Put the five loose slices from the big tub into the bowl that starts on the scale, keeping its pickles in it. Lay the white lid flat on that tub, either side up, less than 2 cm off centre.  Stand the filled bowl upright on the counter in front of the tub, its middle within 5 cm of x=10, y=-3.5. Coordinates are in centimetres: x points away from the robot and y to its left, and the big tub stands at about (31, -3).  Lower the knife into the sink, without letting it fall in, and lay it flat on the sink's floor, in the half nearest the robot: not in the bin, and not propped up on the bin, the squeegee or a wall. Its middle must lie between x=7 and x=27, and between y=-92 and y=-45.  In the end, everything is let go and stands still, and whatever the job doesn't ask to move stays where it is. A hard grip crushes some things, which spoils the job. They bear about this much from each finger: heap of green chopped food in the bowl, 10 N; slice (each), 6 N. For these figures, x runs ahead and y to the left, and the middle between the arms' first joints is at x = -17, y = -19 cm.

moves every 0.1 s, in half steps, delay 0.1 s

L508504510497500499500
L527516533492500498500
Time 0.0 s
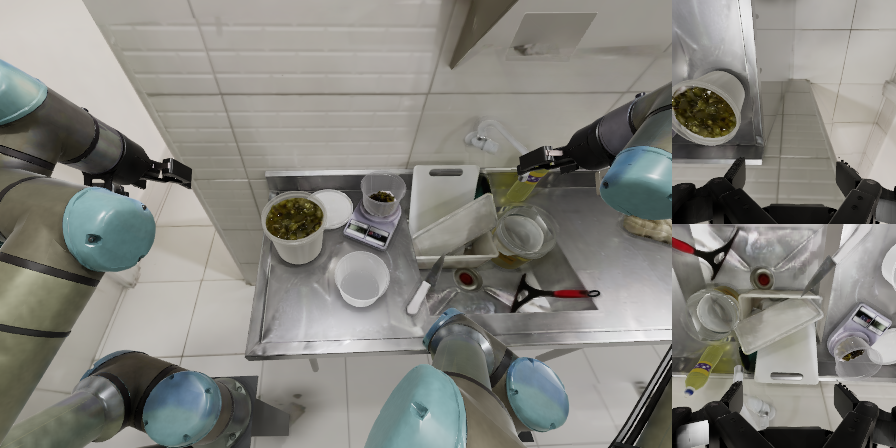C553 R607601363499586551400502495087 L413605356500588547400501498088

L558534566482502496500
L590558596475502496500
L615582617469502497500
L636606621464500497500
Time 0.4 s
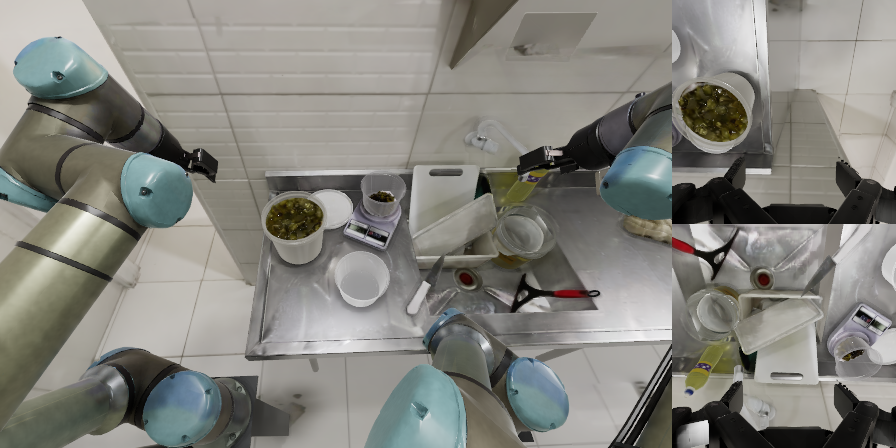C553 R607601363499586551400502495087 L424612368502593537400503498088

L647626620462500498500
L651642606463498500500
L644648589465498503500
L625640568468498504500
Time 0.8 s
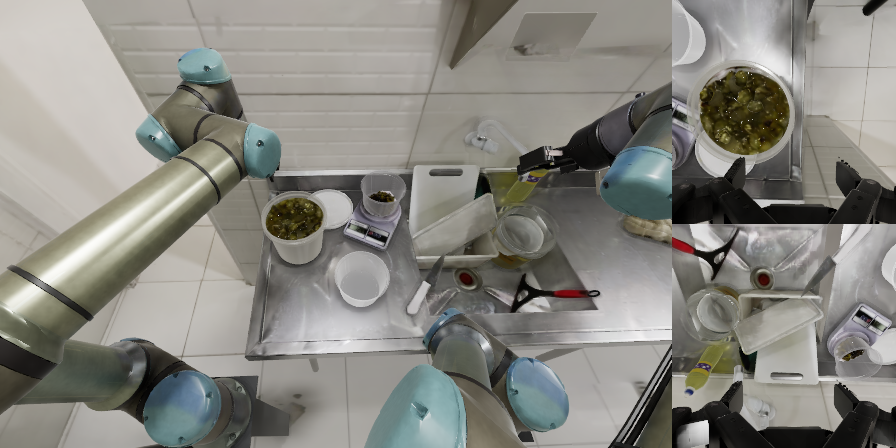C553 R607601363499586551400502495087 L450635388502599514400503497088

L597614547475498505500
L562576525485498502500
L528534509494500501500
L508508502
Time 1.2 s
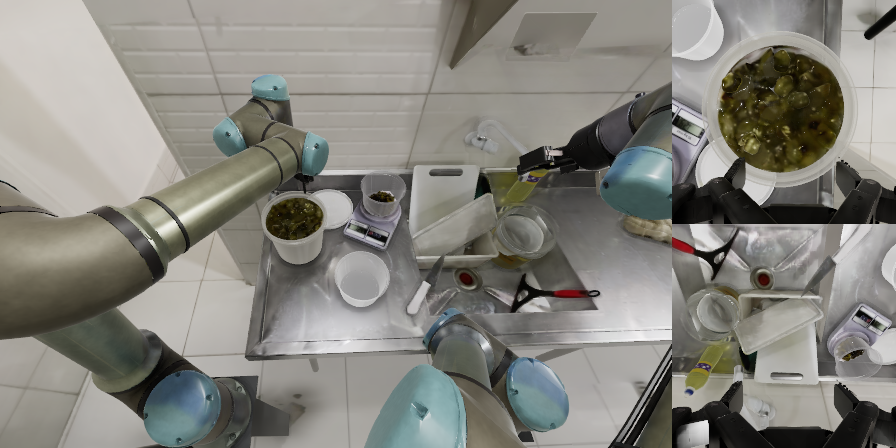C553 R607601363499586551400502495087 L466654396500600500400500496088

hold
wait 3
L504504482
L513512438
L519522382
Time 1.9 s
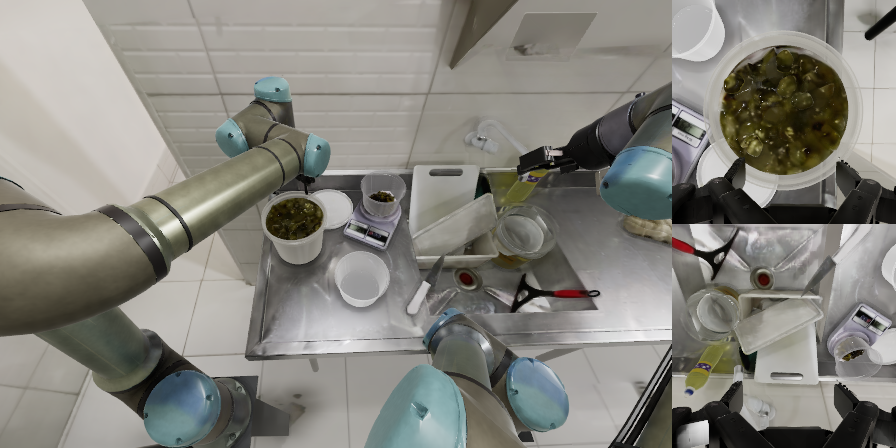C553 R607601363499586551400502495087 L467655394500600500400500496088

L519532350
L509536353
L502530396
L498514451
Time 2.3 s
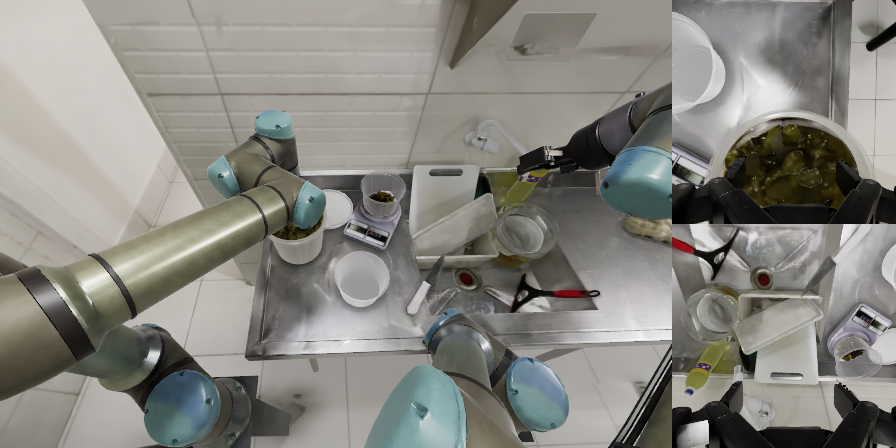C553 R607601363499586551400502495087 L470661370500600500400500497088

L500504488
hold
hold
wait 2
L498500501500500500460
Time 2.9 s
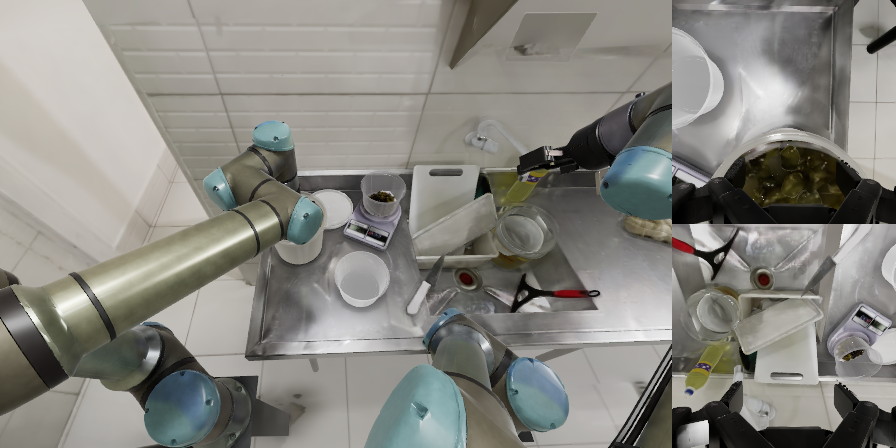C553 R607601363499586551400502495087 L470662366500600500400500496088

L498502501500502500460
L498502501500504500460
L498502501500504500463
L498502501500504500479
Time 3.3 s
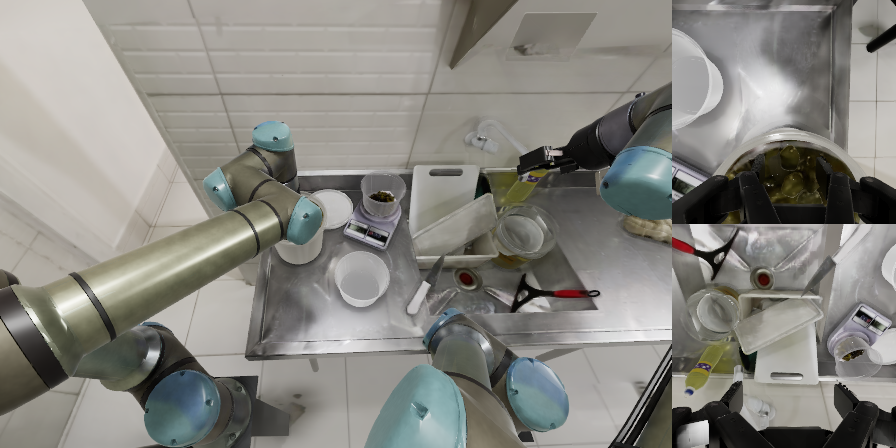C553 R607601363499586551400502495087 L470662366500600500400500498050

L499504503500504500485
L501512502
L500522500
L500528500
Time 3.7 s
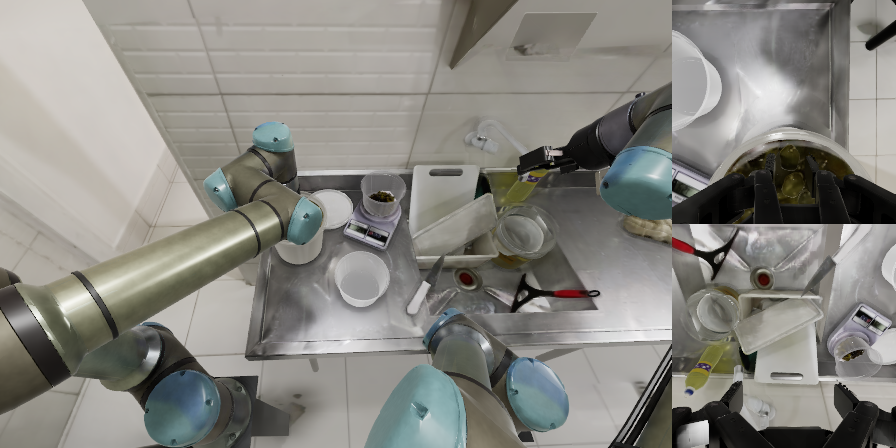C553 R607601363499586551400502495087 L470664367500600500400500499033

L500530500
L500522500
L500516500
L500508500500500500486
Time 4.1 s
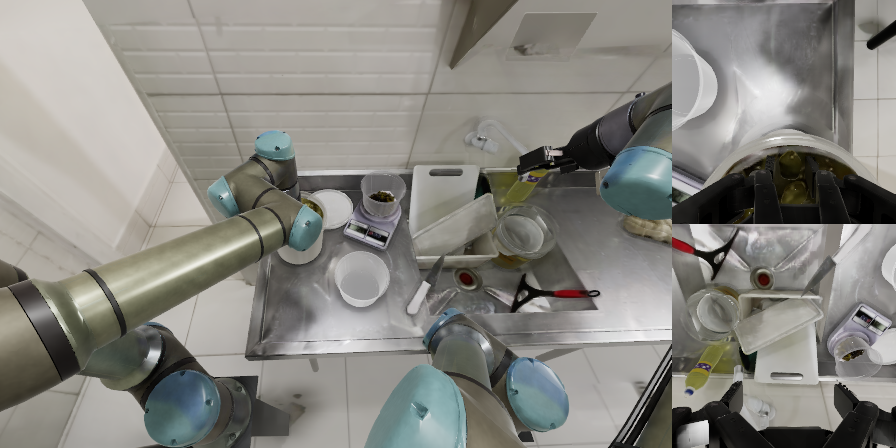C553 R607601363499586551400502495087 L470668367500600500400500499033

L500506500500500500486
L500502500500500500487
L500498500
L500486500
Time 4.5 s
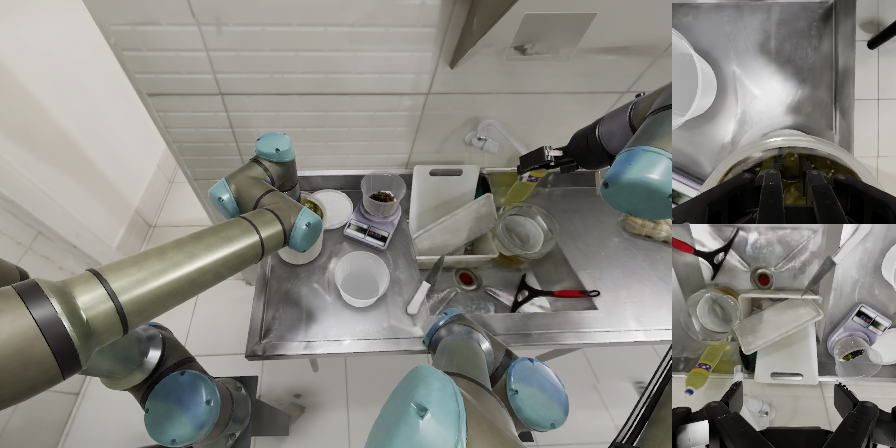C553 R607601363499586551400502495087 L470669367500600500400500499019

L500476500
L531450522500494500500
L559432545500486500500
L585420562500480500500
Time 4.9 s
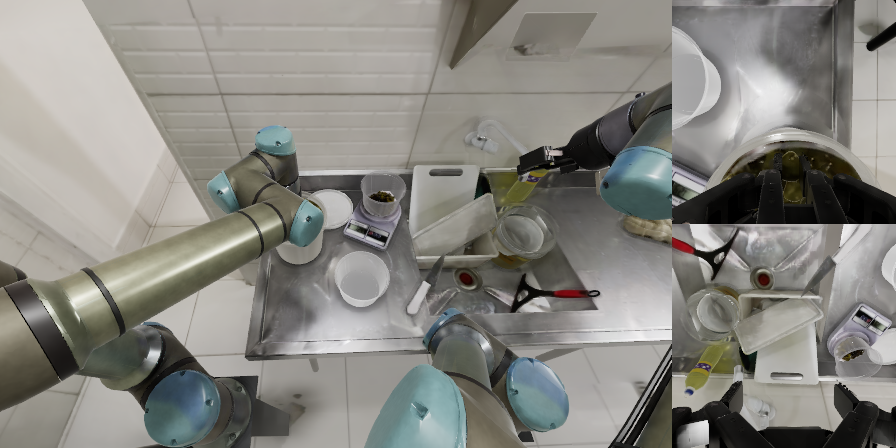C553 R607601363499586551400502495087 L472663369500600500400500497019

L585426562500480500500
L588428563500480500500
L588428563500480500500
L587428561500480500500
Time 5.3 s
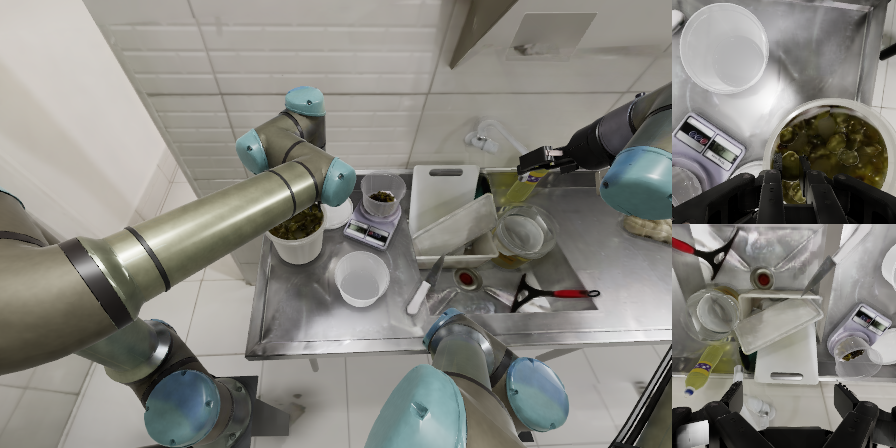C553 R607601363499586551400502495087 L488649380500600500401500484019

L585430562500480500500
L586430564500480500500
L586430564500480500500
L556454540500488500500
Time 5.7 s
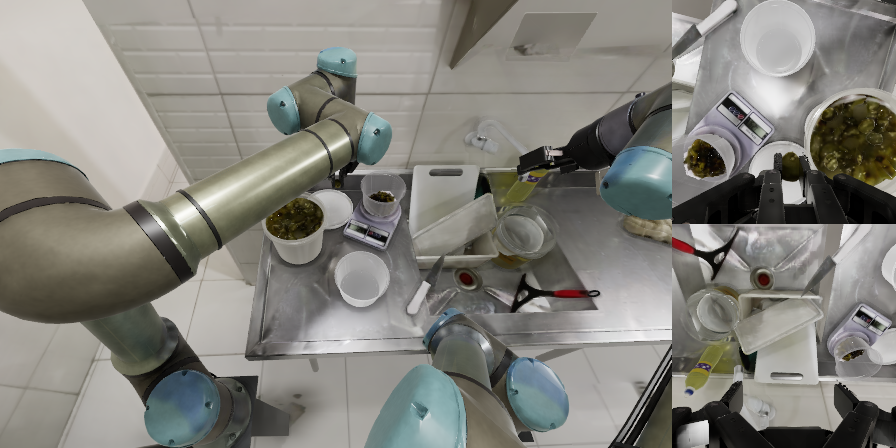C553 R607601363499586551400502495087 L505635393500600500405500470019

L525482516
hold
hold
hold
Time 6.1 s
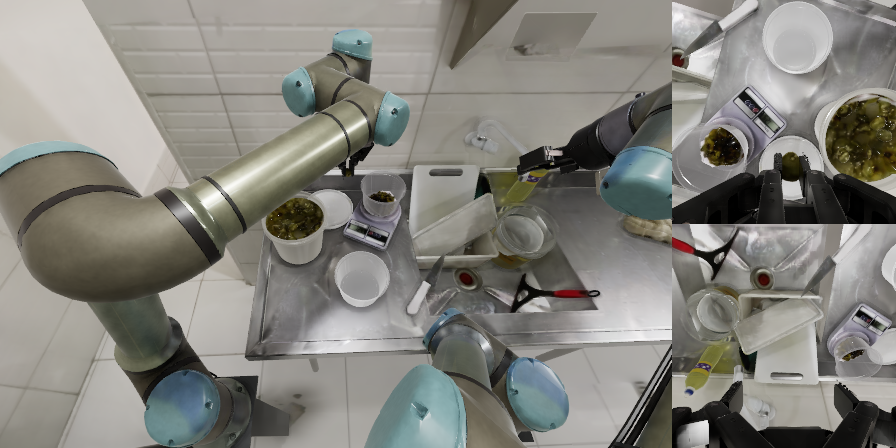C553 R607601363499586551400502495087 L508633395500600500405500468019

L518520515500498500500
L562572550500490500500
L616644589500480500500
L651710610500474500500
L652744605500472500500
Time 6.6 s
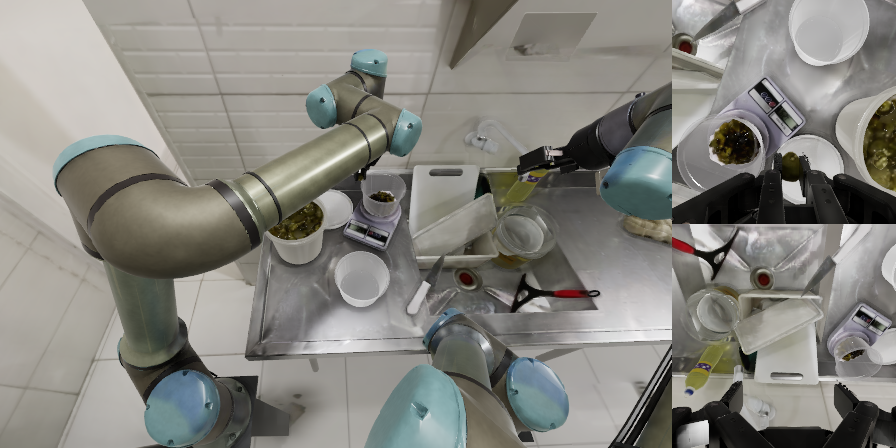C553 R607601363499586551400502495087 L521649405500600500408500461019

L629732584500476500500
L586668551500484500500
L539580521500492500500
L510522506
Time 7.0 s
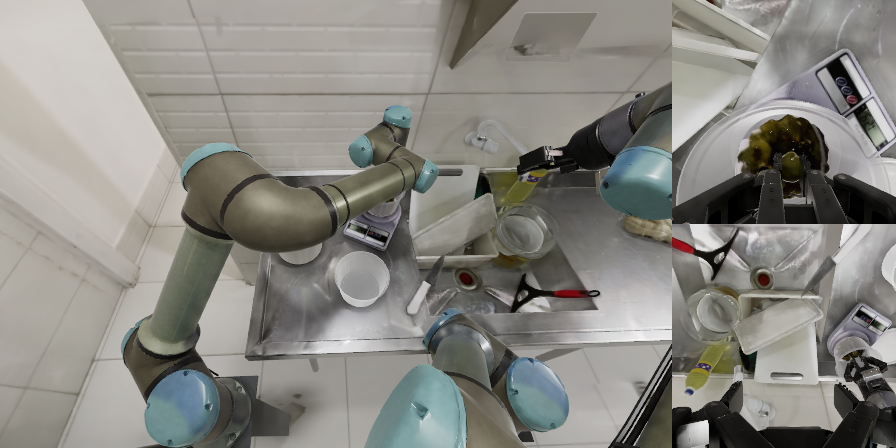C553 R607601363499586551400502495087 L542685419500600500414500449019

hold
hold
hold
L500500500500500500520
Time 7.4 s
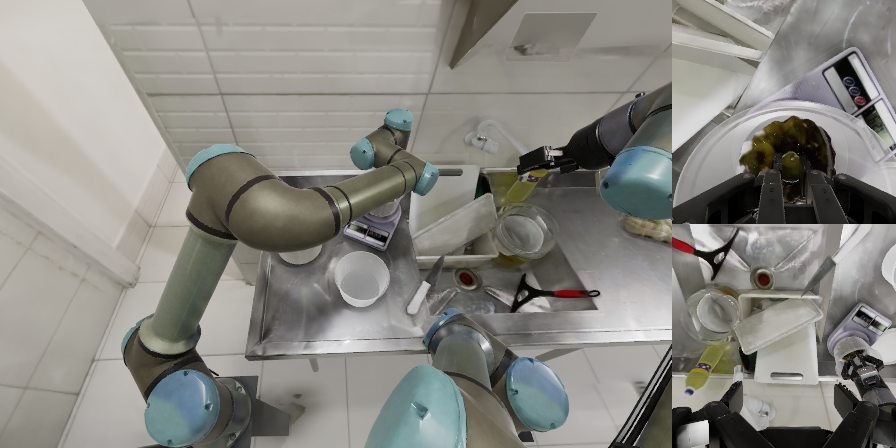C553 R607601363499586551400502495087 L543686419500600500415500448019

L500500500500500500520
L500496500500500500519
L500492500500500500506
L489450492500494500500
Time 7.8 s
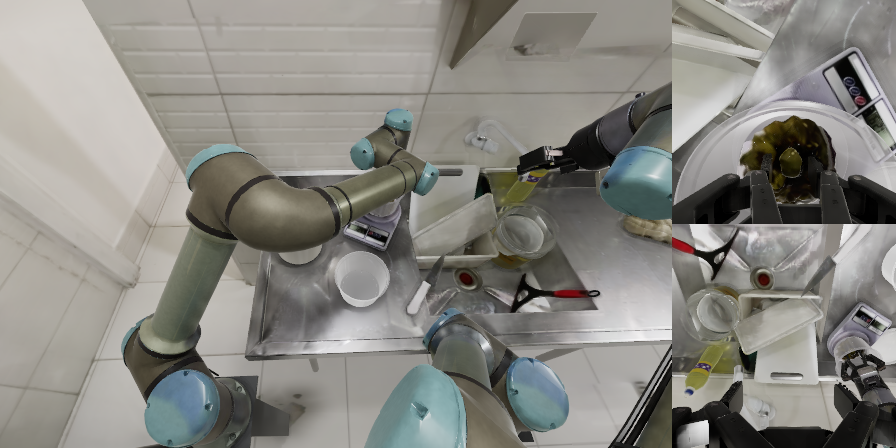C553 R607601363499586551400502495087 L543686419500600500415500448039

L477412483500488500500
L457386469500484500500
L446394461500482500500
L433404450500482500500
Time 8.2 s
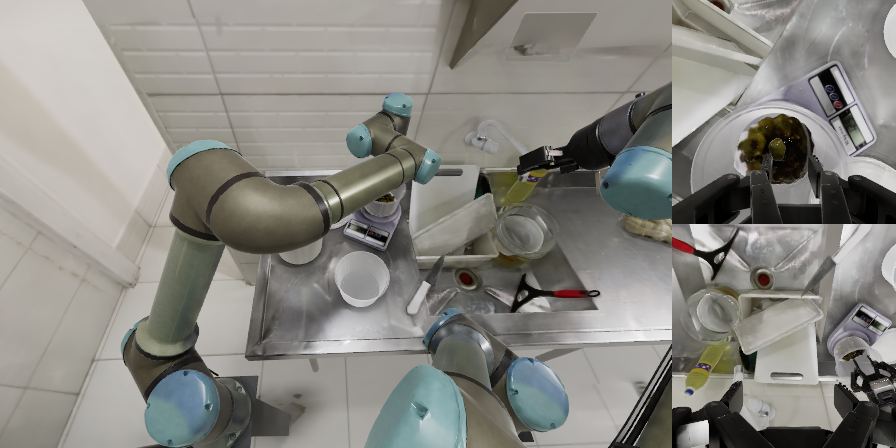C553 R607601363499586551400502495087 L538672415500600500418500442039

L430410448500482500500
L425416443500484500500
L425418443500484500500
L421422441500482500500
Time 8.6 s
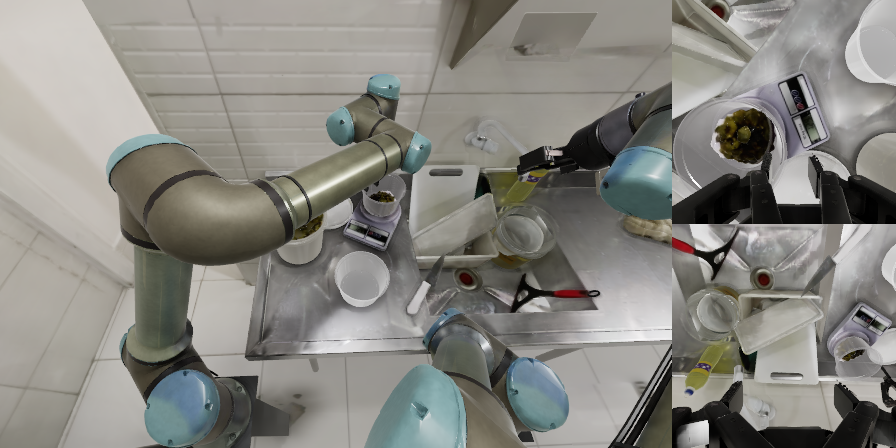C553 R607601363499586551400502495087 L526657406500600500425500434039

L421424441500482500500
L418426440500482500500
L418428438500484500500
L445454460500488500500
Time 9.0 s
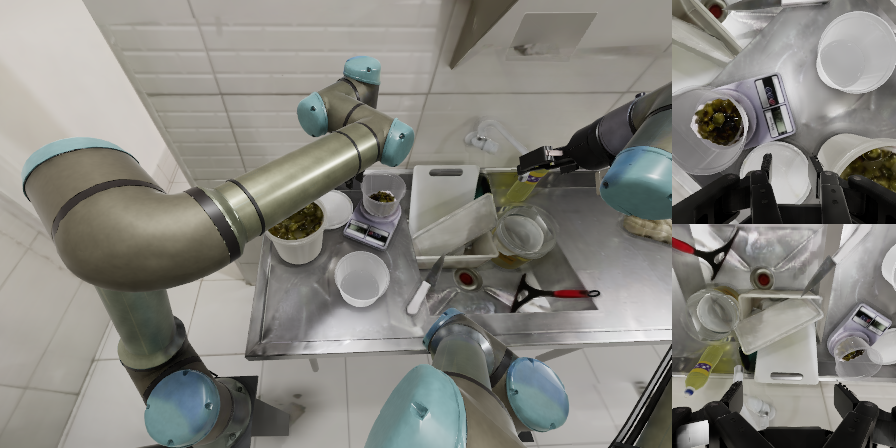C553 R607601363499586551400502495087 L512643396500600500433500426039

L476480481
hold
hold
hold
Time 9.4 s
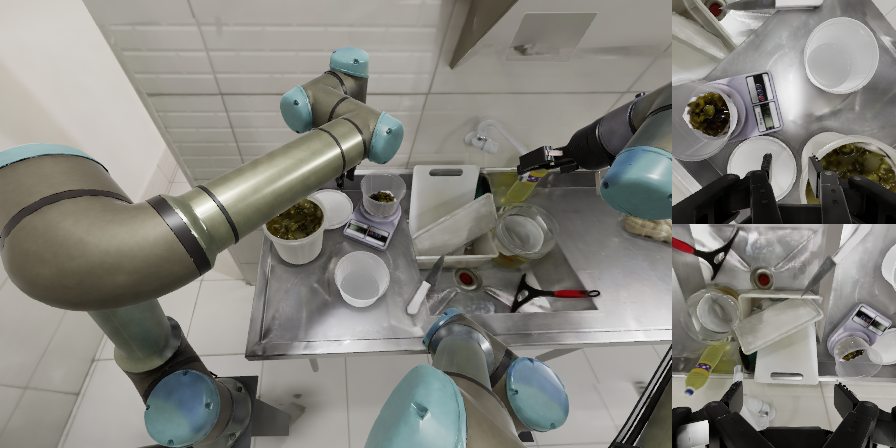C553 R607601363499586551400502495087 L507639392500600500436500423039

L490510494500498500500
L467536477500490500500
L434566456500482500500
L409590436500474500500
L402598427502472499500
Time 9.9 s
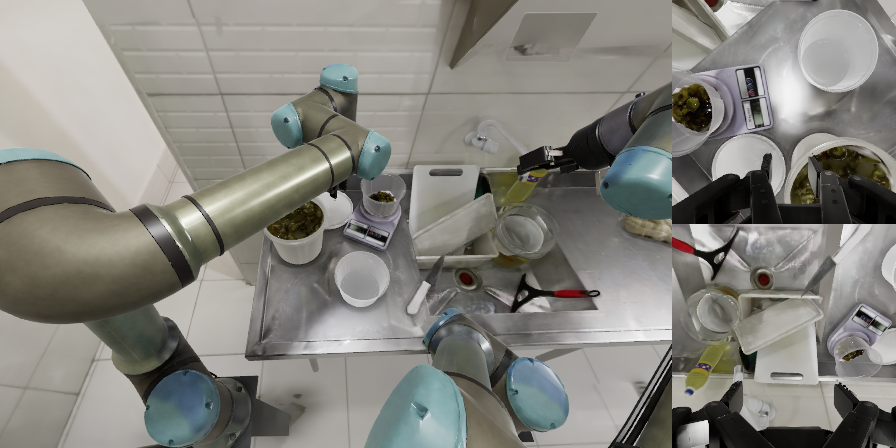C553 R607601363499586551400502495087 L500647387500600499441499419039

L410590429502474499500
L435562449502482499500
L468528475500492500500
L492506493
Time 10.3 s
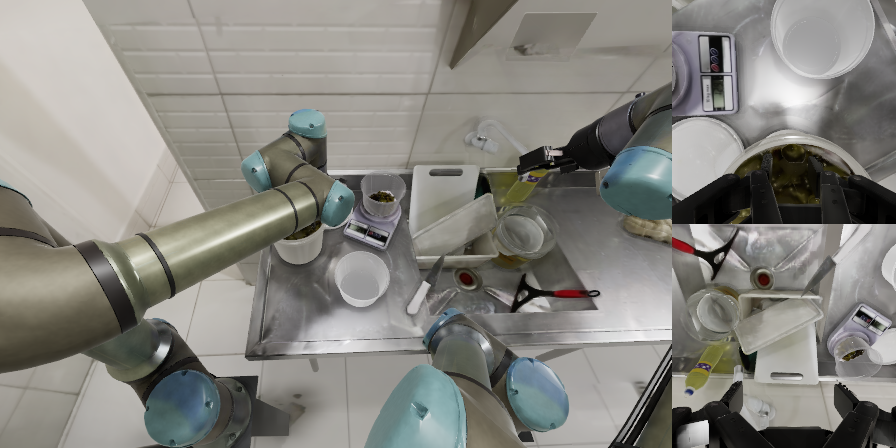C553 R607601363499586551400502495087 L485662376500600500453500412039

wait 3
L500502500
L498506501
L498514501
L498522501
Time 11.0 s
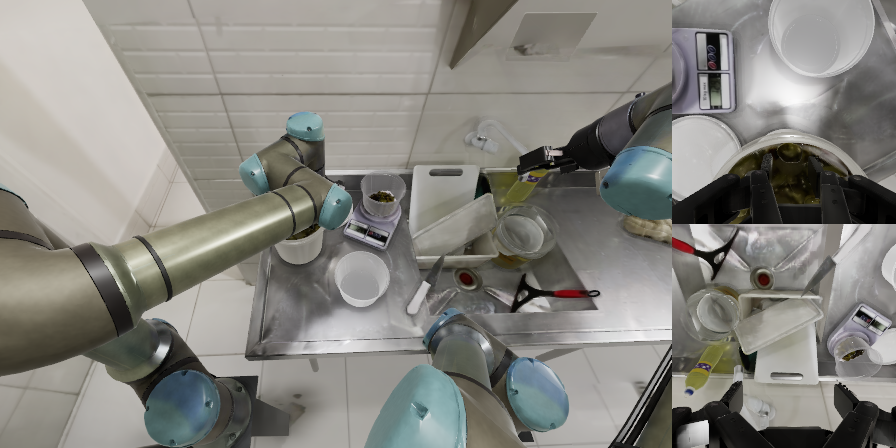C553 R607601363499586551400502495087 L485663375500600500453500412039

L500528500
L500528500
L499524498
L499518498
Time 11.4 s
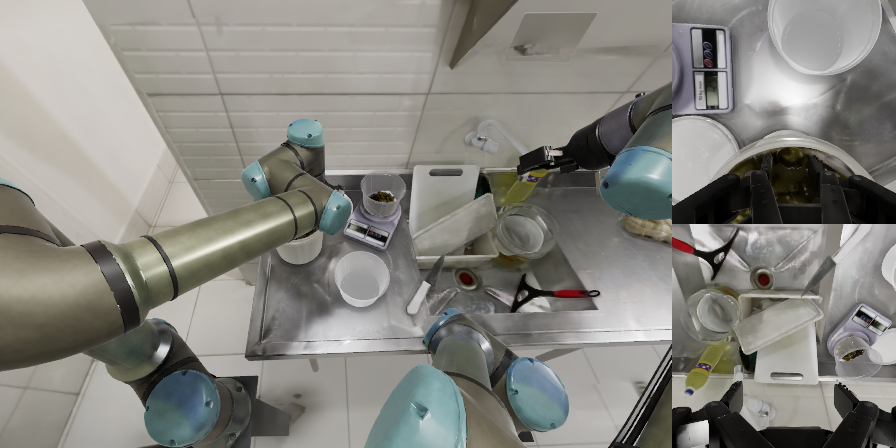C553 R607601363499586551400502495087 L485667376500600500453500412039

L500510500500500500486
L500506500500500500486
L500502500500500500487
hold
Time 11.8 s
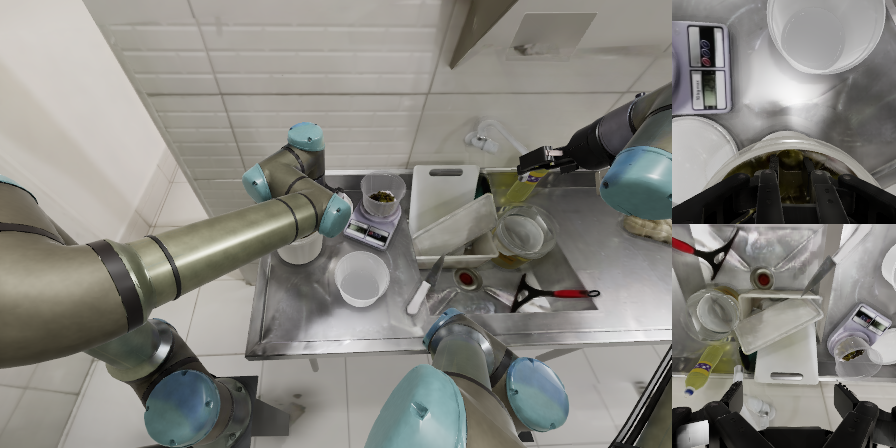C553 R607601363499586551400502495087 L485669375500600500453500412025

L500488500
L500476500
L505434504500502500500
L509402509500506500500
L523380521500508500500
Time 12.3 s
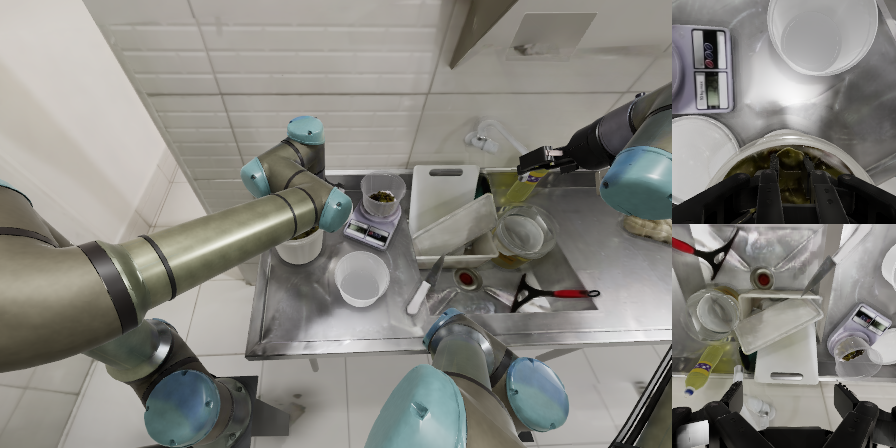C553 R607601363499586551400502495087 L485662376500600500453500412025

L532384528500508500500
L545392539500506500500
L551400542500506500500
L561410553500506500500
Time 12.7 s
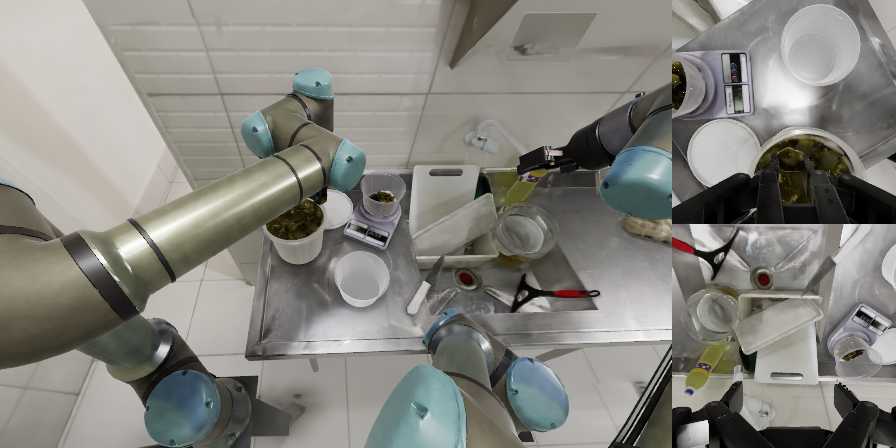C553 R607601363499586551400502495087 L491641381500600500449500414025

L566416557500508500500
L569422562500508500500
L572428563500508500500
L547456543
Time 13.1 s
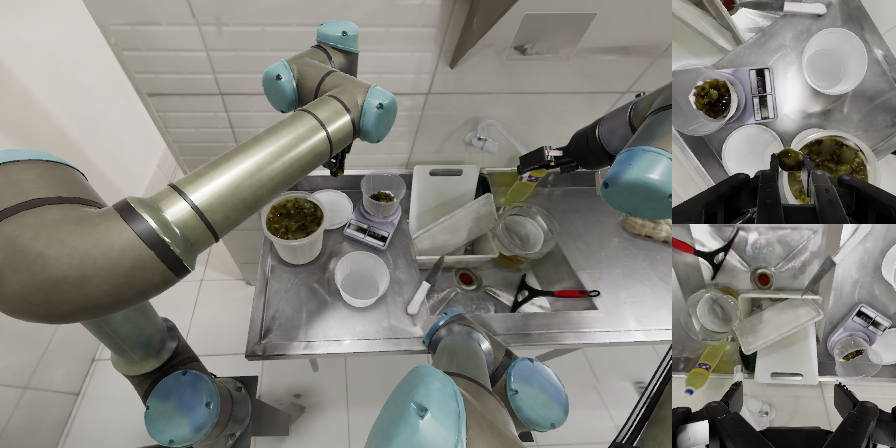C553 R607601363499586551400502495087 L503626392500600500445500416025

L521482518
hold
hold
hold
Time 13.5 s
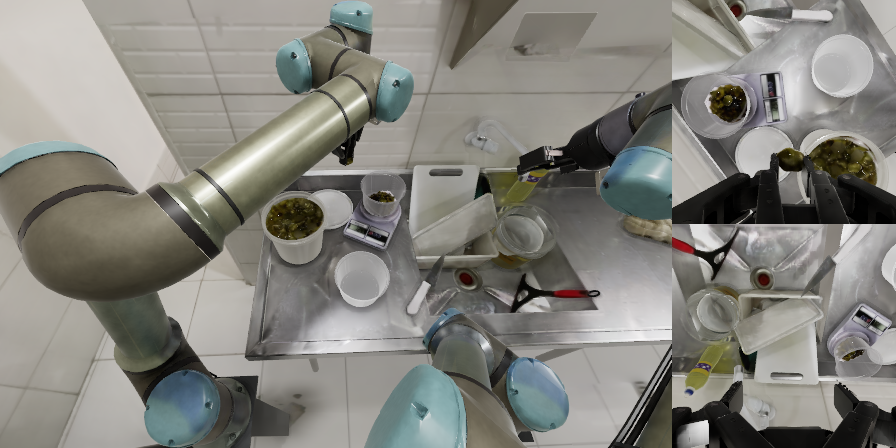C553 R607601363499586551400502495087 L507622396500600500444500417025

L516522516
L559584556500502500500
L612670607500506500500
L643746633500508500500
L598678590500506500500
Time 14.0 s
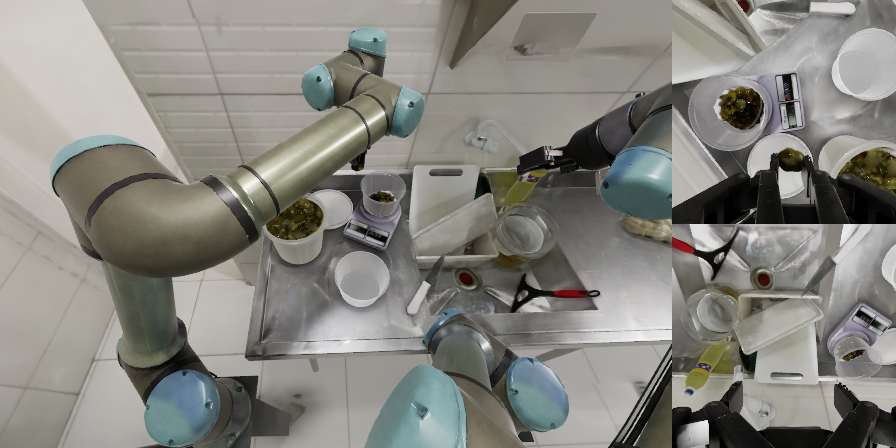C553 R607601363499586551400502495087 L519641407500600500442500418025

L586688576500506500500
L574680562500506500500
L574692562500506500500
L533594527
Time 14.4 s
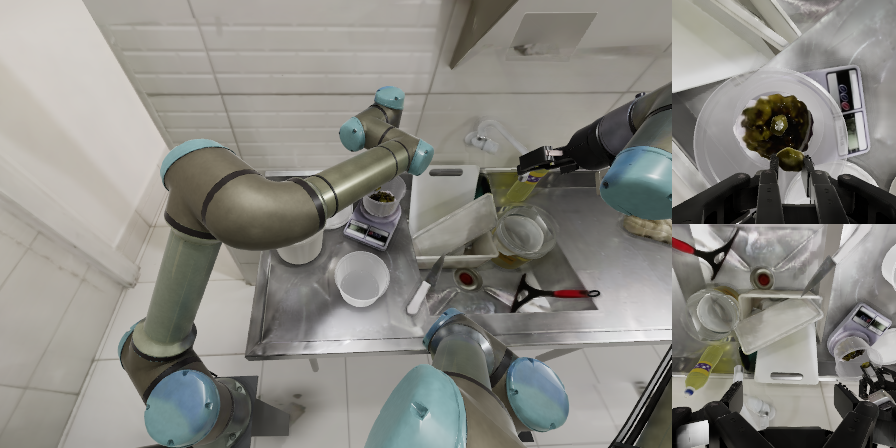C553 R607601363499586551400502495087 L536676422500600500439500420025

L510524506
hold
hold
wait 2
L500502500500500500512
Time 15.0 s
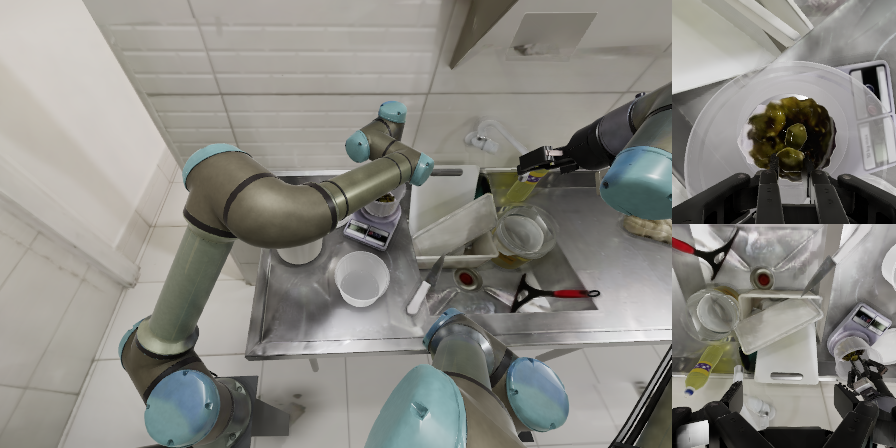C553 R607601363499586551400502495087 L538684424500600500439500421025

L500500500500500500512
L500496500500500500512
L500492500
L491458496500506500500
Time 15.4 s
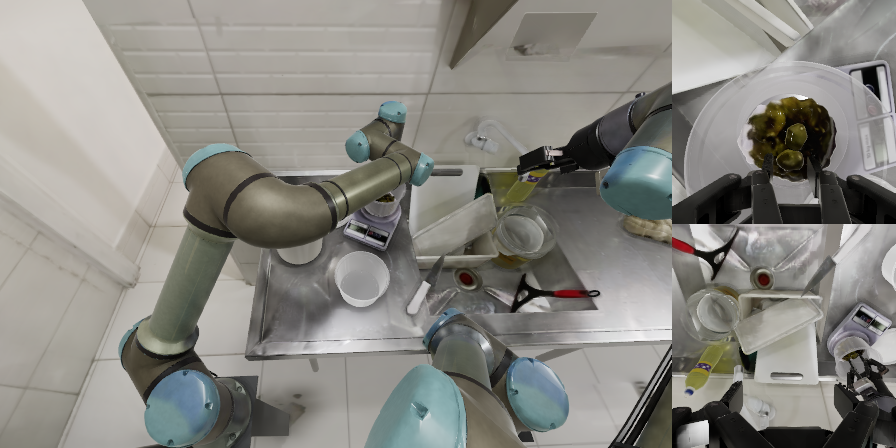C553 R607601363499586551400502495087 L538684424500600500439500421037

L483426491500512500500
L463408479500516500500
L448418472500516500500
L460452477500510500500
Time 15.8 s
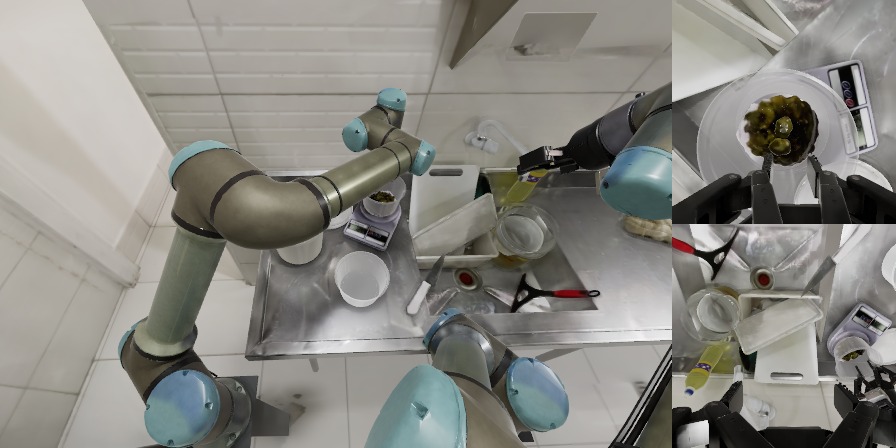C553 R607601363499586551400502495087 L534672421500600500433500426037

L481478490
hold
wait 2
L489496497
L458486487500502500500
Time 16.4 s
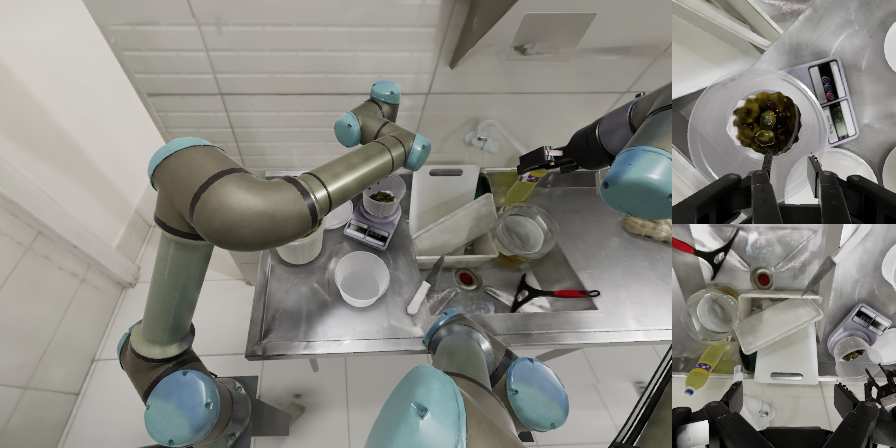C553 R607601363499586551400502495087 L531668419500600500431500428037

L414472470
L372462450502504499500
L342460430502504499500
L324466410502506499500
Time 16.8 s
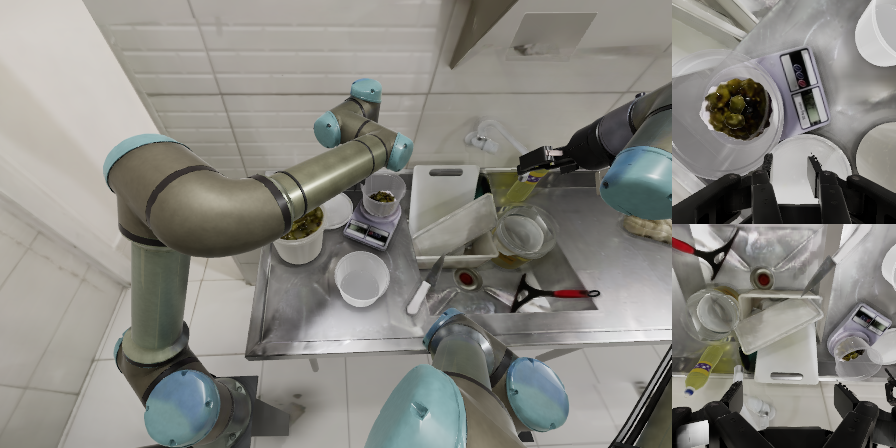C553 R607601363499586551400502495087 L514664413500600500430500429037

L315474395500506500500
L318488384500506500500
L333500382
L360510393501504497500
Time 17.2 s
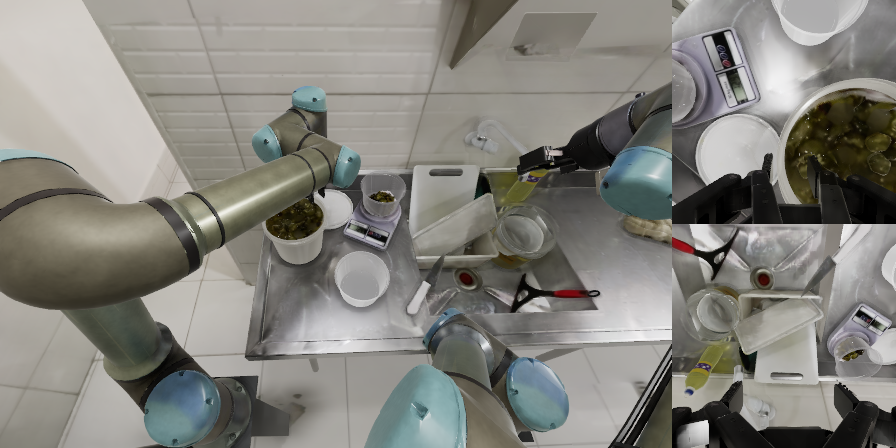C553 R607601363499586551400502495087 L482660394499600500427499431037

L393514411
L434512443500504500500
L472504474
L493500495
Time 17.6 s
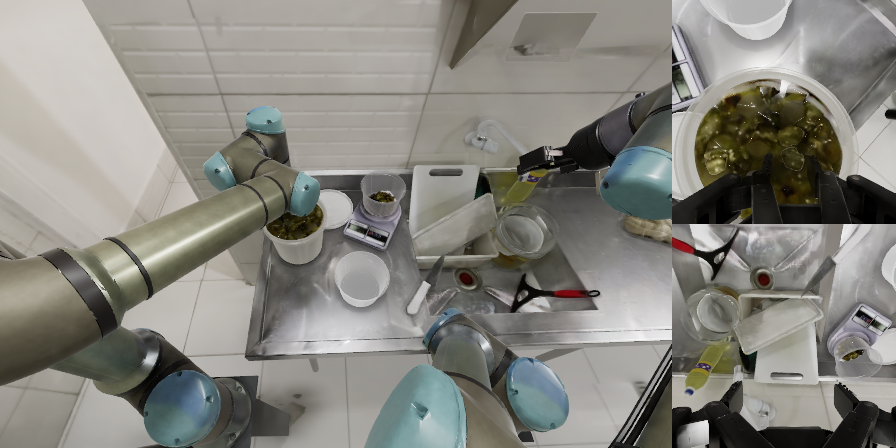C553 R607601363499586551400502495087 L464662379500600500426500433037

hold
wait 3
L500510500500504500505
L500520500500508500505
L501524502500506500505
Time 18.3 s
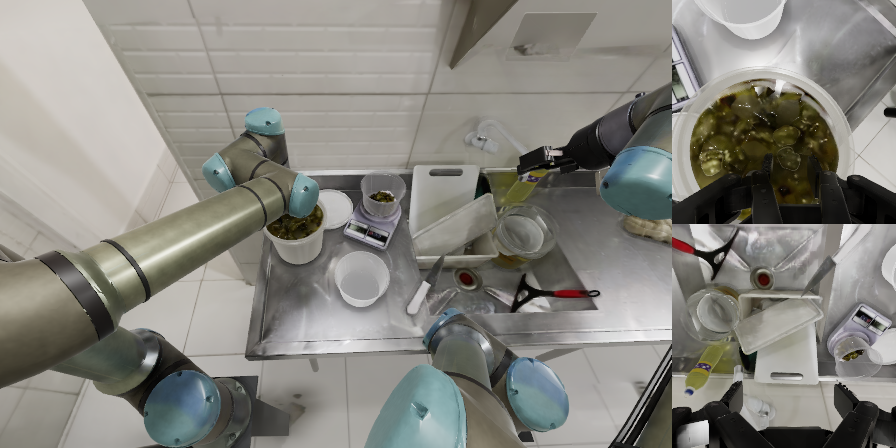C553 R607601363499586551400502495087 L463663379500600500425500434039

L501522502
L501520502
L500520500
L500518500
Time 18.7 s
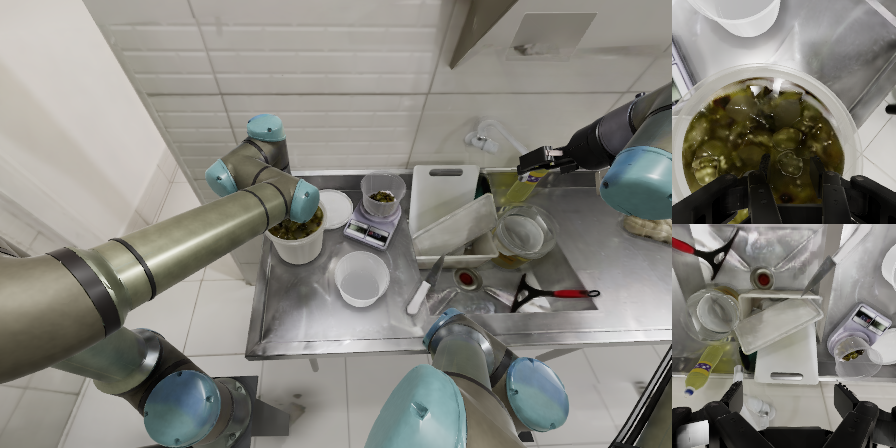C553 R607601363499586551400502495087 L463666379500600500424500435042

L500514500
L500510500500500500481
L500506500500500500481
L501502502500500500482
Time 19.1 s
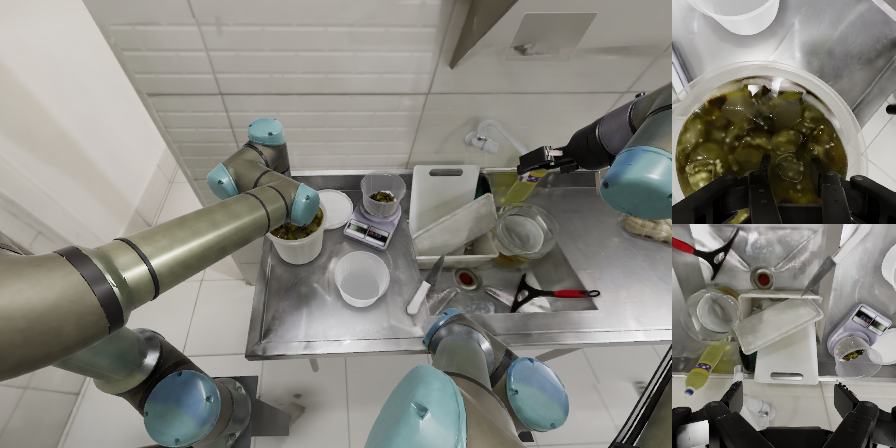C553 R607601363499586551400502495087 L463668379500600500424500435033

hold
L501488502
L500476500
L529452518500512500500
